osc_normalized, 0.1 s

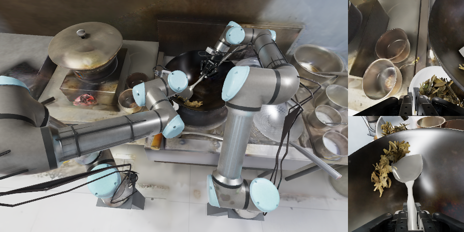R 625 -86 87, -48 42 -77, 78 60 -16, 16. L 425 167 137, 36 38 -85, 12 -92 -36, 6. Camera -122 42 888, 51 2 -86, 8 -100 2

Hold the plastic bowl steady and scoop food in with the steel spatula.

[0.000, 0.000, 0.000, -0.002, 0.003, 0.006, 1.00, 0.000, 0.000, 0.000, 0.000, 0.000, 0.000, 1.00]
